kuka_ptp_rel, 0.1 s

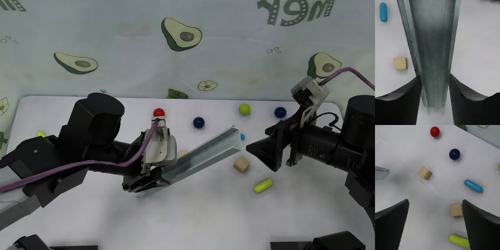R joints 11 51 40 -23 -36 2, 236 -162 194, 54 70 -45, 61 -70 -36, 72. L joints -40 70 51 -27 42 29, 170 37 174, -4 -84 -54, -100 -2 10, 36. Camera 42 2 729, 39 -2 -92, -2 -100 1

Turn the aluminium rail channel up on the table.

R: PTP_REL {A1 -1.06, A2 3.68, A3 2.40, A4 -3.39, A5 4.50, A6 0.20}
R: GRIP(72.9)
L: PTP_REL {A1 -2.28, A2 2.59, A3 3.02, A4 -5.07, A5 -4.57, A6 0.76}
L: GRIP(0.0)
